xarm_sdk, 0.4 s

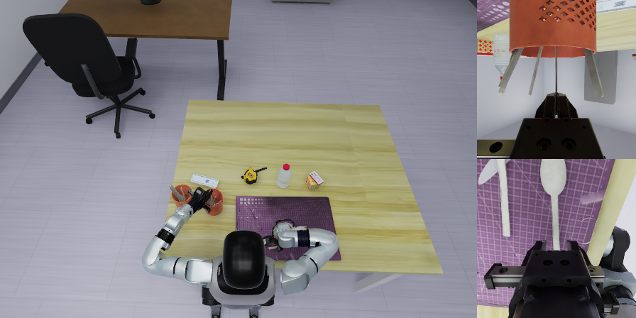R 184 -133 36, 0 0 -100, -97 -24 0, 29. L 346 172 159, 81 -50 -32, 53 85 0, 1. Camera -184 20 1184, 57 4 -82, 9 -100 1
right.set_servo_cartesian([184.1, -132.9, 36.0, -180.0, -0.2, -76.1])
right.set_gripper_position(305)
left.set_servo_cartesian([346.1, 171.7, 158.9, -179.4, 71.4, 148.9])
left.set_gripper_position(15)

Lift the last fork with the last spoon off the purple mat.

right.set_servo_cartesian([183.3, -134.2, 22.1, -180.3, -0.2, -76.2])
right.set_gripper_position(315)
left.set_servo_cartesian([346.3, 171.7, 159.4, -179.3, 71.5, 149.0])
left.set_gripper_position(0)
